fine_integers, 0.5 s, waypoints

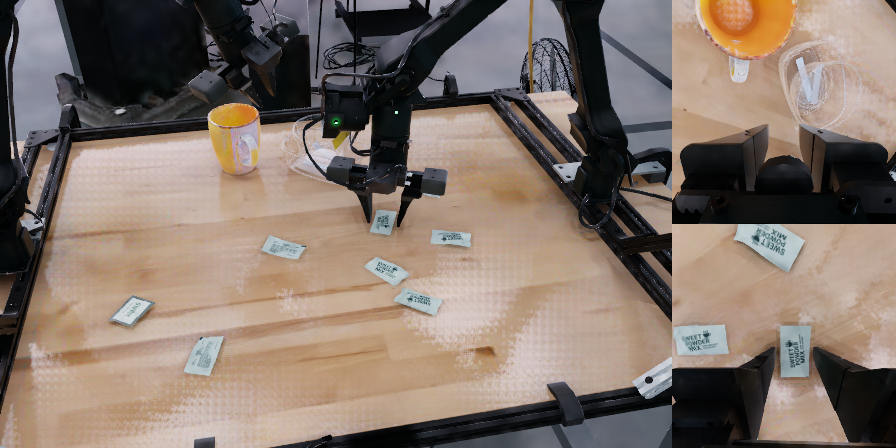R 7 -100 12, -16 7 -99, 41 91 0, 42. L 146 65 171, 12 -34 -93, 49 -79 36, 23. Camera -758 120 616, 78 -15 -61, -18 -98 0
713,-10041,1228,-6219,-29084,-534,4173,14570,6458,17116,26695,7388,399,2268

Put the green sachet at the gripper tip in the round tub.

808,-10088,2866,-6299,-29082,-586,1814,14568,6461,17137,26693,7376,399,2408
